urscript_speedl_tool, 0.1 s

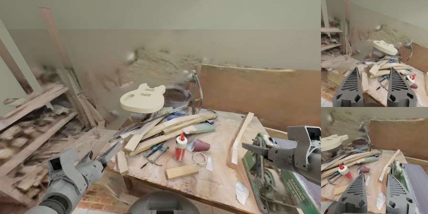R 398 401 319, 7 63 78, 100 1 -10, 85. L -236 423 323, 0 38 92, 94 -31 13, 119. Base. Camera 740, 0 55 84, 100 0 0

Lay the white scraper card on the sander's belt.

speedl(in_tool([-0.174, 0.047, 0.169, -0.13, -0.35, 0.09]), a=5) # right
rq_move(79) # right
speedl(in_tool([0.000, 0.000, 0.000, 0.00, 0.00, 0.00]), a=5) # left
rq_move(2) # left
set_base([0.000, 0.000, 0.00])
